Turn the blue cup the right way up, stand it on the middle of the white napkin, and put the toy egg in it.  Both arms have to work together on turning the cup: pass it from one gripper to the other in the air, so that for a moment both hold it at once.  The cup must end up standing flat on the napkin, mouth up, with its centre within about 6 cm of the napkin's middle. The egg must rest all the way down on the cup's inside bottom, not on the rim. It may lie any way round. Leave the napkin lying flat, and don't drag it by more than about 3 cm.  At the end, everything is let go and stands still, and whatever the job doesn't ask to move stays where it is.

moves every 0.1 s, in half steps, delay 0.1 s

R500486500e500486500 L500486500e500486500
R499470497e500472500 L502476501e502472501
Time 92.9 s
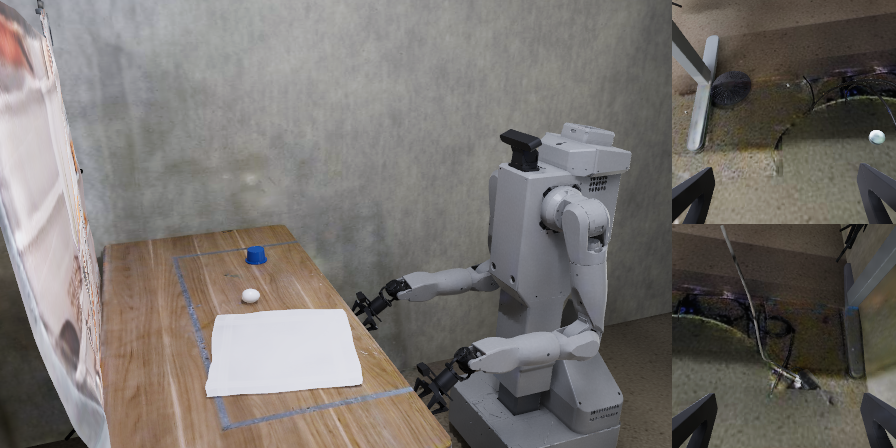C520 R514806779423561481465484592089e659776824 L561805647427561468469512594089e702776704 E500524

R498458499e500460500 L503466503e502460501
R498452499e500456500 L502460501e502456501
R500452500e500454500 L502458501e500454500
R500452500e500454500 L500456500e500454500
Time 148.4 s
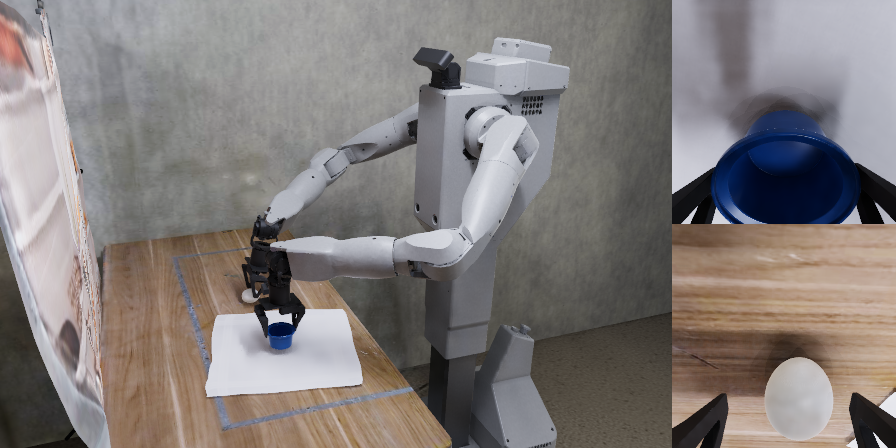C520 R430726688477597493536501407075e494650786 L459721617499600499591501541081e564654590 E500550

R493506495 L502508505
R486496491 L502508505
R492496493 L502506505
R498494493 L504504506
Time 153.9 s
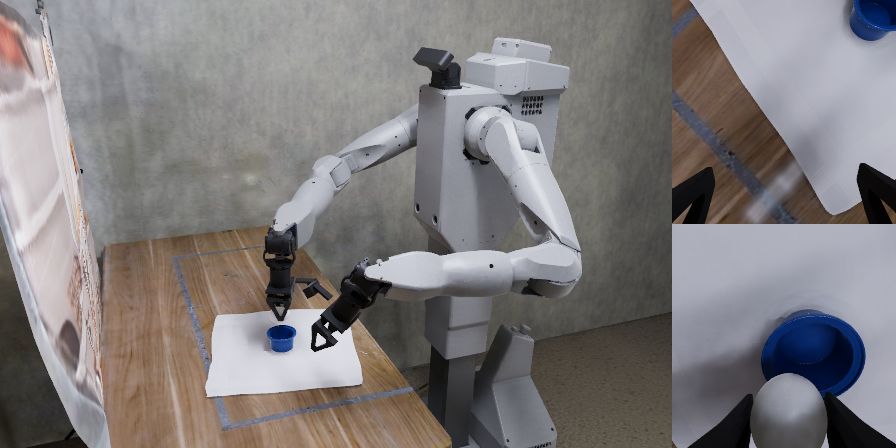C520 R460711622500600500493500400044e495642724 L489697568452585524544500590089e622656573 E500550

R501496484 L501494496
R503498486502502501490 L499494497
R505500485
R504496489 L501500504
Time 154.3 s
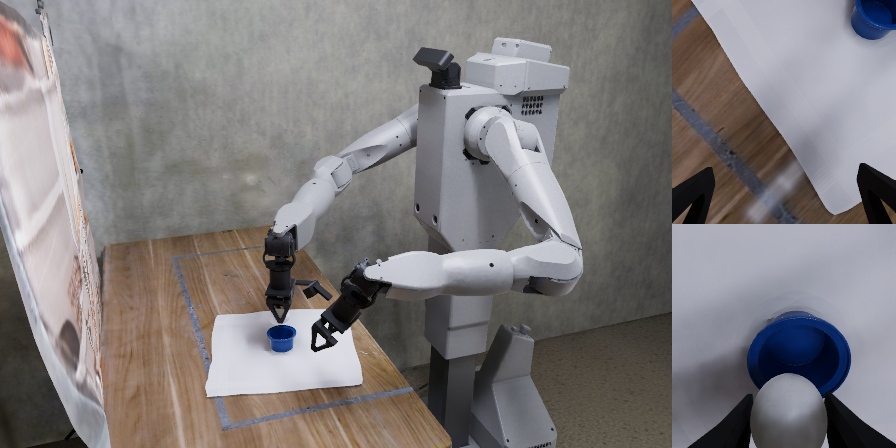C520 R460711620500600500491500400044e496642721 L489697568452585523544500590089e622655572 E500550

R502494494
R498496499
R497496501
R497496501
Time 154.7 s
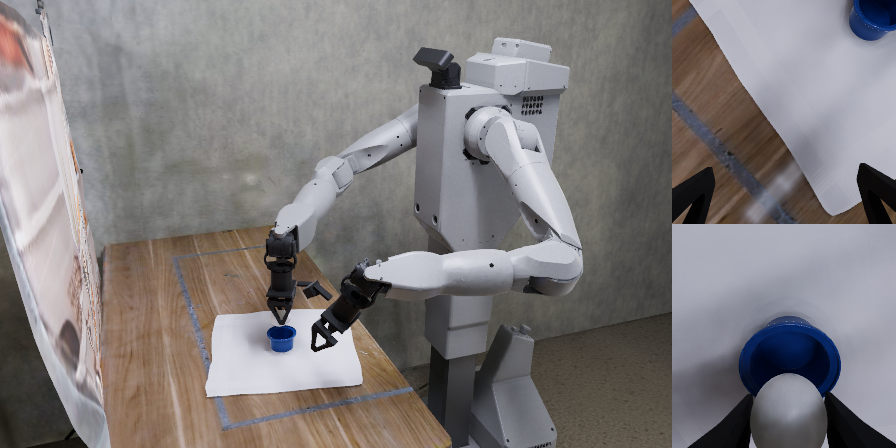C520 R461711618500600500491500400044e497642719 L489697568452585524544500590089e622654572 E500550

R498494499 L500496500
R498494499
R498496499
hold
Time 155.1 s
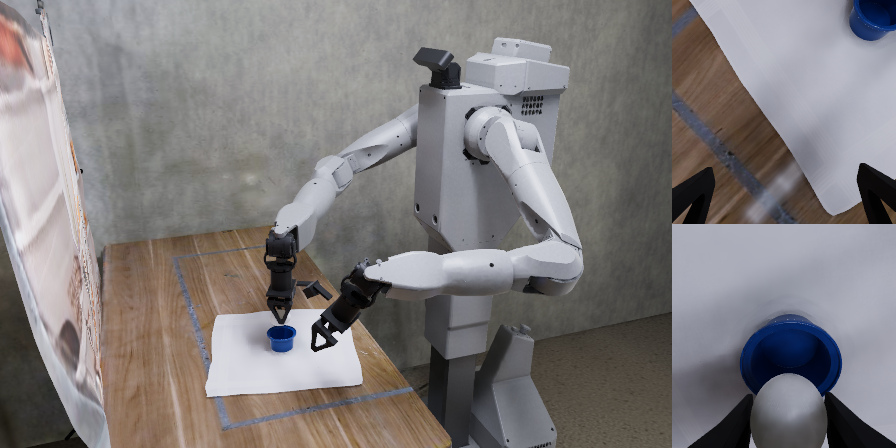C520 R461711618499600500492500400044e497641719 L489697568452585524544500590089e622654572 E500550

hold
hold
hold
hold
hold
hold
R500496500
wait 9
R502502501500502500490
R504508499
R507510498500502500490
R506512500
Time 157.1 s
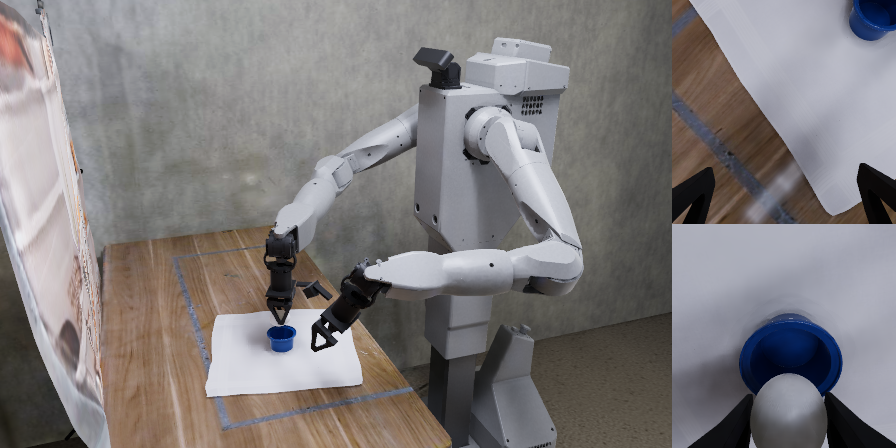C520 R461712618499600500490500400044e497641719 L489697568452585524544500590089e622654572 E500550

R506514500
R504514499
R503514499
R503514499
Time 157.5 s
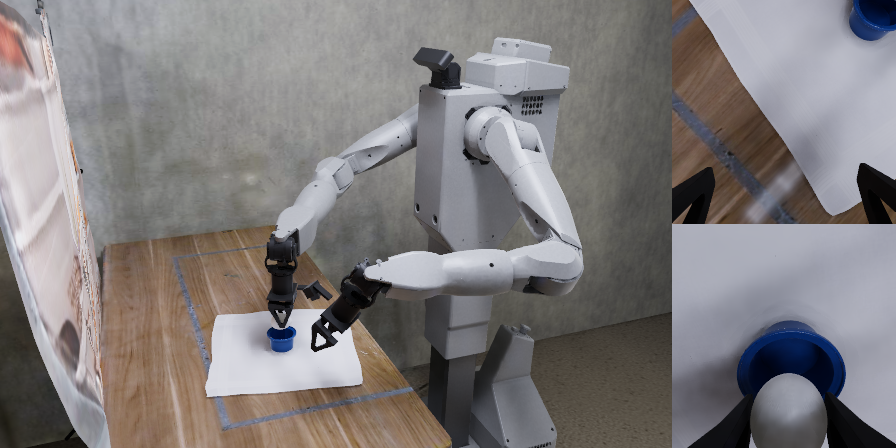C520 R462714618500600500489500401044e498642719 L489697568452585524544500590089e622654572 E500550

R504514499
R504514499
R502516501
R502514501
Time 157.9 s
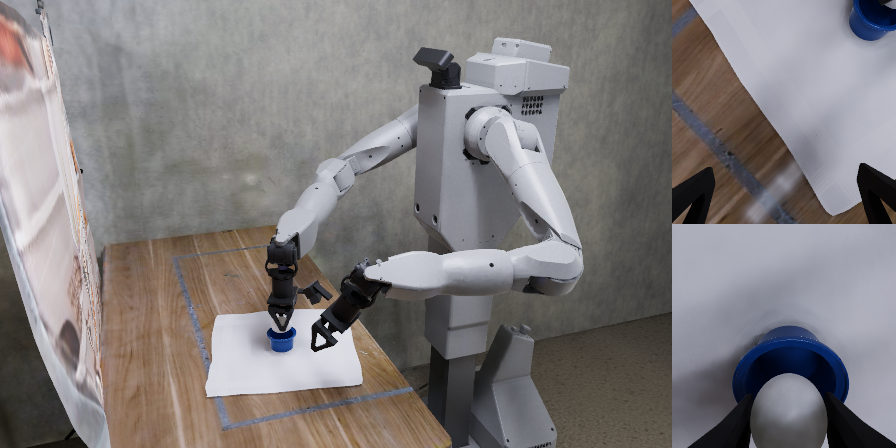C520 R462717618499600500489500401044e499643718 L489697568452585524544500590089e622654572 E500550

R502514501
R502514501
R502514501
R503514499
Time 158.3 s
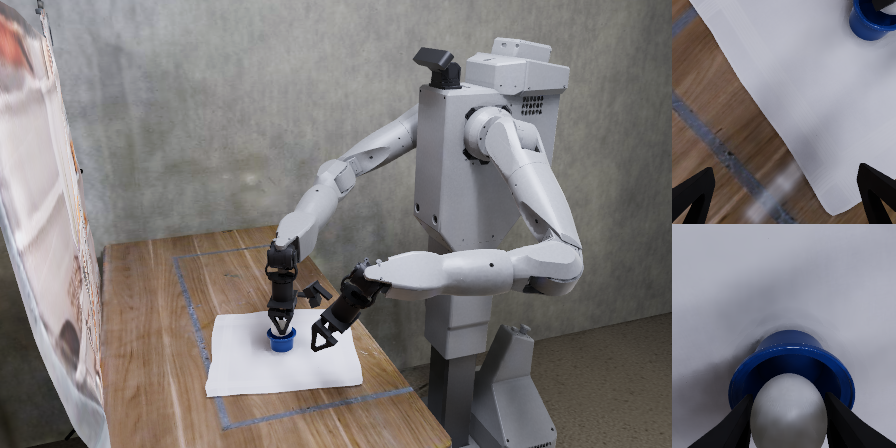C520 R462719618499600500489500401044e499644718 L489697568452585524544500590089e622654572 E500550

R503514499
R504512499
R504508499
hold
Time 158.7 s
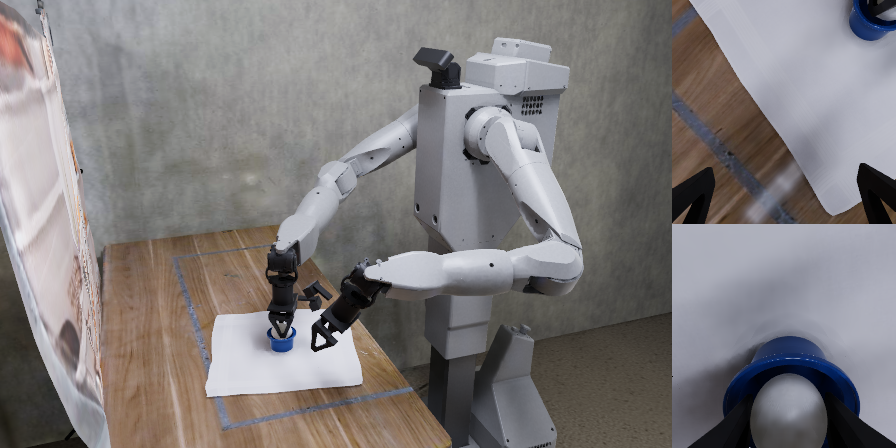C520 R462722618500600500489500401044e500645717 L489697568452585524544500590089e622654572 E500550

hold
hold
hold
hold
hold
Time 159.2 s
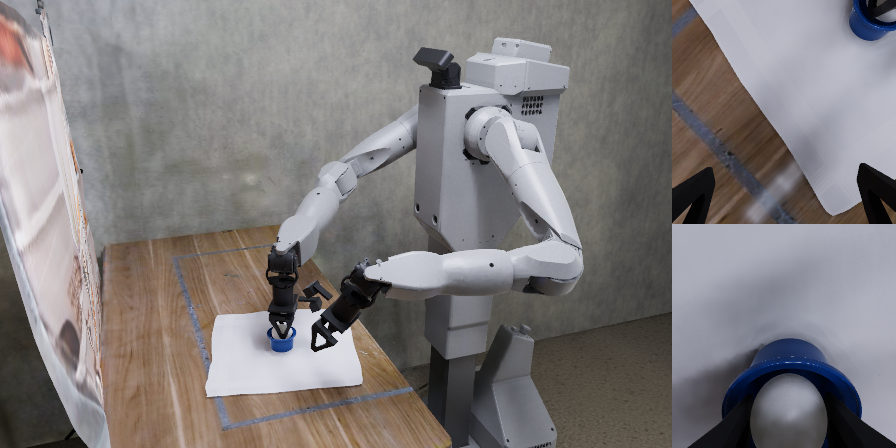C520 R462722618499600500489500401044e501645717 L489697568452585524544500590089e622654572 E500550

hold
hold
hold
hold
R500496500
R498496499
R500496500
R500496500
R500496500
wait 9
R500496500500502500514
R499496502500502500505
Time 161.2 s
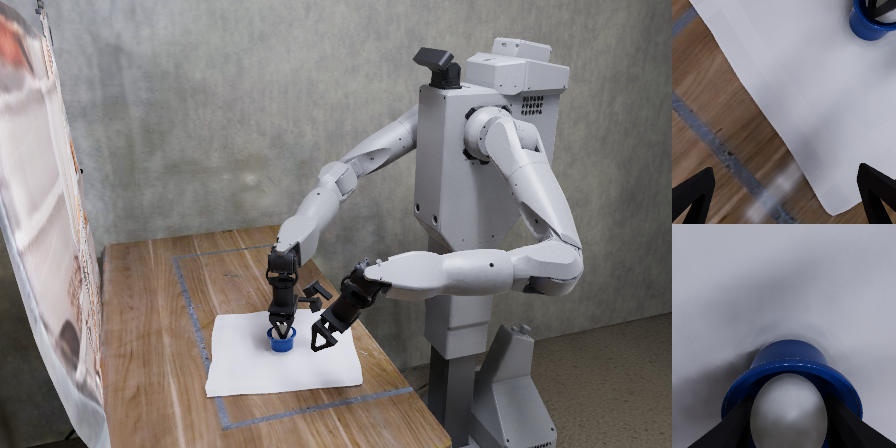C520 R462723618499600500489500401045e501645717 L489697568452585524544500590089e622654572 E500550

R499496502
R500496500
R501474498
R500452500
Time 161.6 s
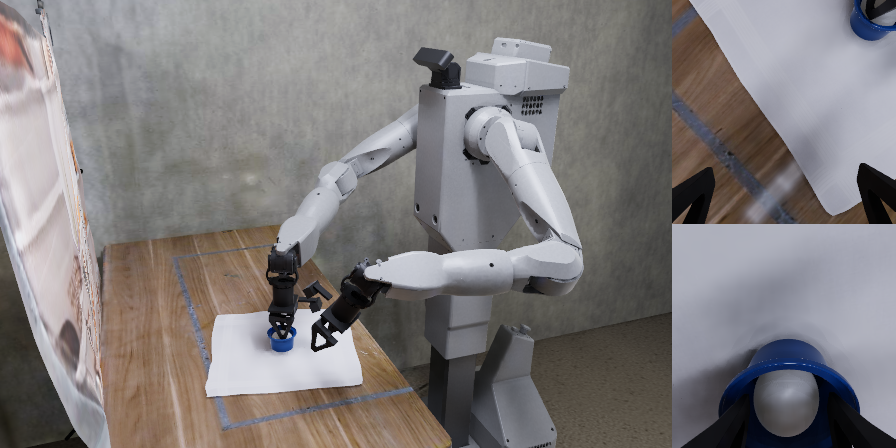C520 R462722618499600501489501401048e500645717 L489697568452585524544500590089e622654572 E500550

R497416509
R488390517
R479398554
R476418587
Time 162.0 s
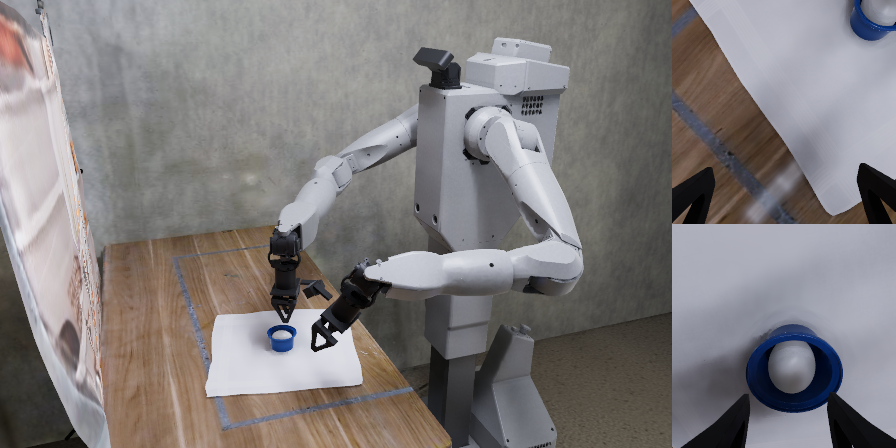C520 R463707620500600500490500401048e495641723 L489697568452585524544500590089e622654572 E500550

R476452604e450474612
R479476603e460476603
R480482588
R485482556
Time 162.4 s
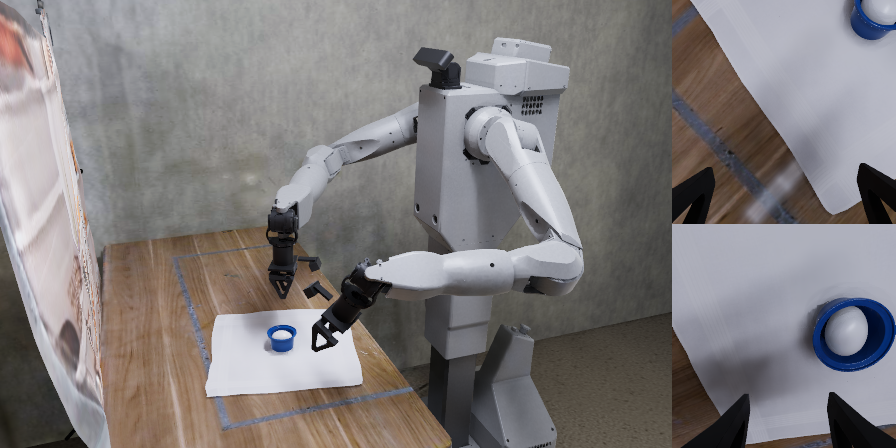C520 R460700637499600501489501401048e487637741 L489697568452585523544500590089e622654572 E500550

R492482542
R498484537
R496484537e484470539
R490486535e484464535
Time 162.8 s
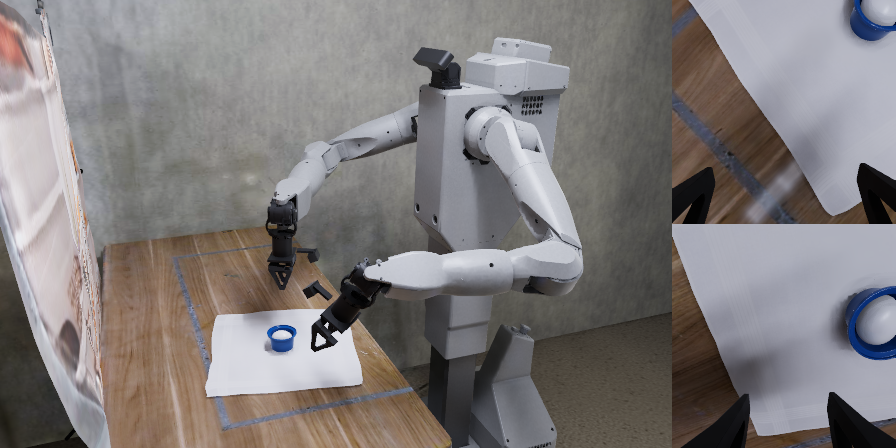C520 R460698645500600500490500401048e485636750 L489697568452585524544500590089e622654572 E500550

R484482526
R488482517
R495490515
R497492516
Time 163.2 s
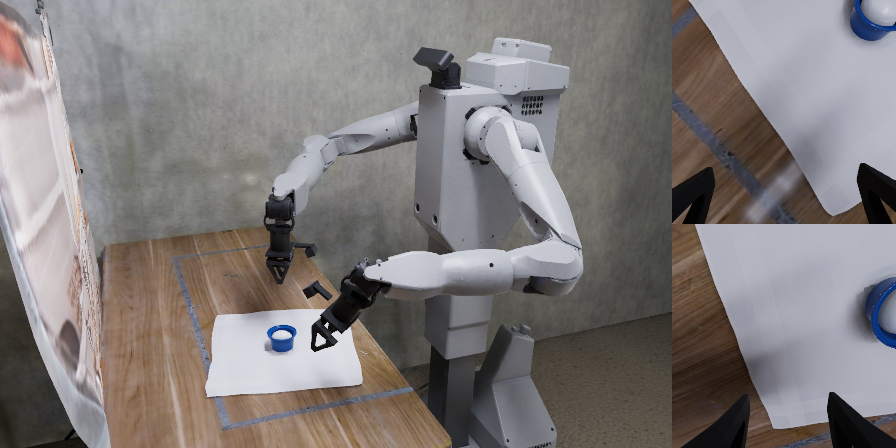C520 R458696651499600501489501401048e483632755 L489697568452585524544500590089e622654572 E500550

R499492515e492476516
R497492516e492474518
R492486512
R492484504
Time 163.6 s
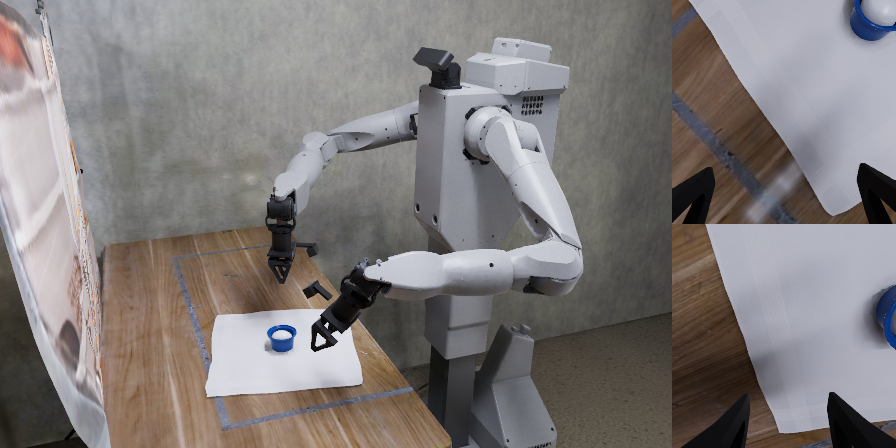C520 R459697654500600501489501401048e482630758 L489697568452585524544500590089e622654572 E500550

R496490501 L498496499
R500494500
R500494500
R498494499
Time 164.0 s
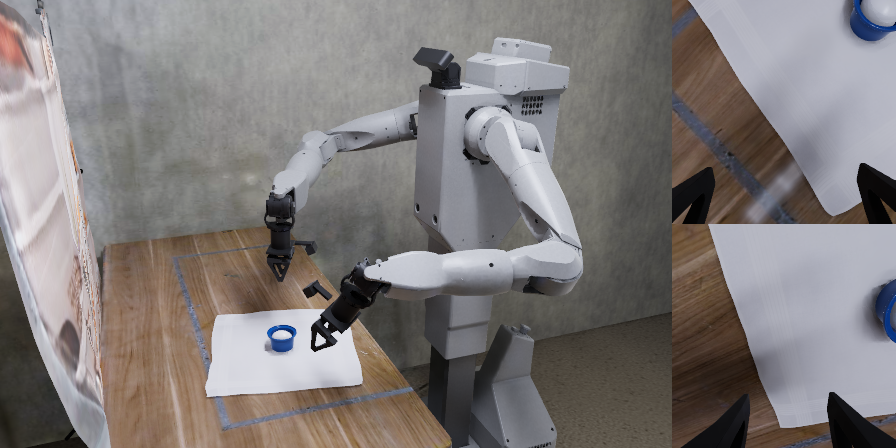C520 R458696654499600501489501401048e482630758 L489697568452585524544500590089e622654572 E500550

R498494499
R498496499
R498496499
R498496499
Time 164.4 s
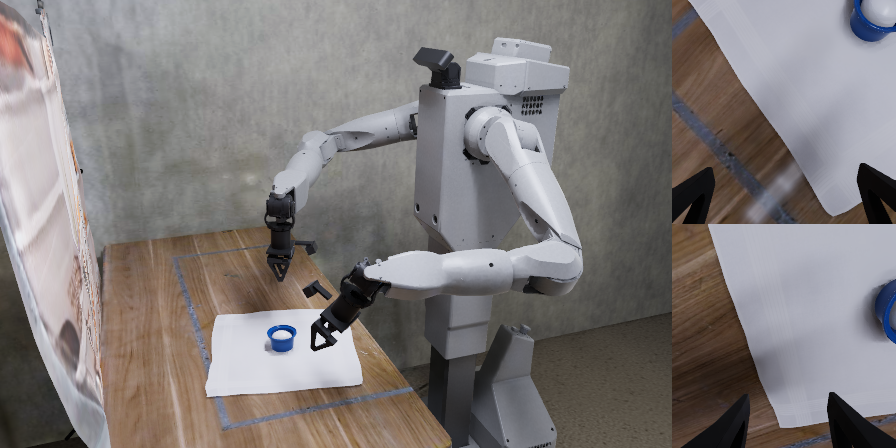C520 R458696654499600501489501401048e482630758 L489696568452585524544500590089e622654572 E500550

R500496500
R500496500
R500496500
R500496500
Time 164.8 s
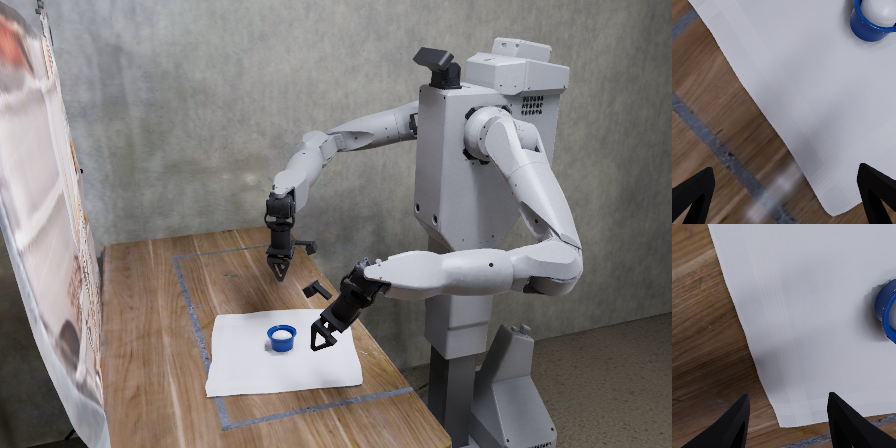C520 R458696654499600501489501401048e482629758 L489696568452585524544500590089e622654572 E500550

hold
R500496500
hold
